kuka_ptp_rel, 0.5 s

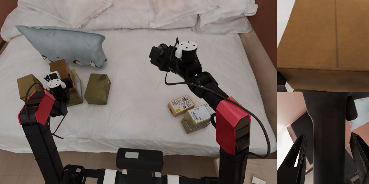R joints 29 119 -113 7 3 123, 507 -48 430, 81 51 -27, -50 37 -79, 44. L joints 12 124 -44 -69 14 -4, 493 477 217, 87 44 -22, 45 -89 0, 79. Camera 3 -6 919, 52 6 -85, 8 -100 -2

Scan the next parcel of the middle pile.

R: GRIP(0.0)
L: PTP_REL {A1 -1.30, A2 -12.61, A3 5.28, A4 7.31, A5 1.38, A6 -0.17}
L: GRIP(38.3)
